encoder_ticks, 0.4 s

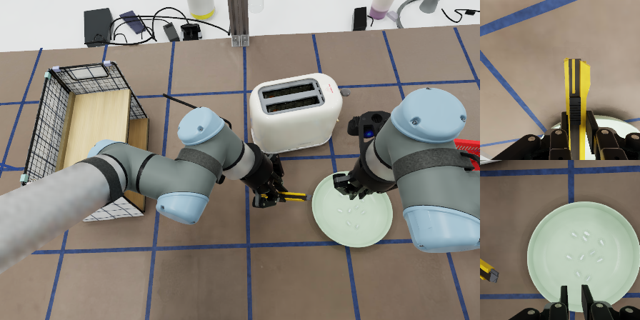R joints 90 -100 126 -118 -91 0, 388 -239 155, 0 0 -100, 0 -100 0, 17. L joints -114 -110 -113 -45 58 -95, 415 -85 85, -16 -48 -87, 95 -32 0, 20. Camera 173 -23 799, 43 4 -90, -2 -100 -6
3073,906,3480,708,1017,2048,17,752,800,765,1537,2713,968,20

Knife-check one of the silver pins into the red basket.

3065,1030,3601,464,1017,2041,17,752,800,765,1537,2713,968,0
